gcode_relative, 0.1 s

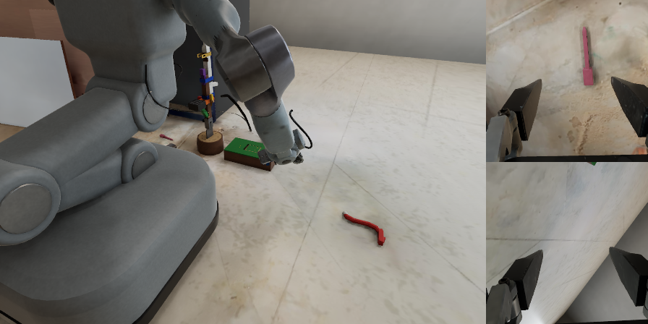R 259 -458 196, 86 2 -51, 41 56 72, 63. L 408 276 119, 17 -10 -98, -96 21 -19, 63. Camera -670 -640 755, 76 33 -56, 40 -92 0

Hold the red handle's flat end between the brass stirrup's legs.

T1 G91 G1 X-4.2 Y-11.0 Z-5.6 A0.8 B2.2 C-2.2 S62.6
T2 G91 G1 X-2.2 Y8.0 Z-9.1 A1.7 B1.9 C1.7 S63.2
